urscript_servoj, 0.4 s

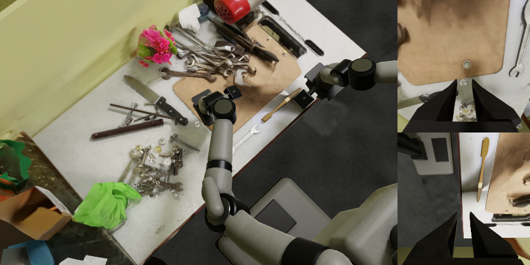R joints -40 88 -57 -135 -7 38 -59, 332 -279 123, 0 0 -100, 100 -2 0, 24. L joints -47 7 -60 -69 -32 36 -74, 519 4 47, 1 0 -100, -98 21 -1, 31. Camera 240 294 1238, 21 -19 -96, -67 -74 0
servoj([-0.6934, 1.5358, -1.0015, -2.3597, -0.1160, 0.6565, -1.0342]) # right
rq_move(186) # right
servoj([-0.8287, 0.1291, -1.0549, -1.2055, -0.5551, 0.6215, -1.2955]) # left
rq_move(167) # left

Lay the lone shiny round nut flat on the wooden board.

rq_move(184) # right
servoj([-0.8127, 0.1487, -1.0033, -1.1413, -0.5479, 0.6185, -1.2773]) # left
rq_move(163) # left
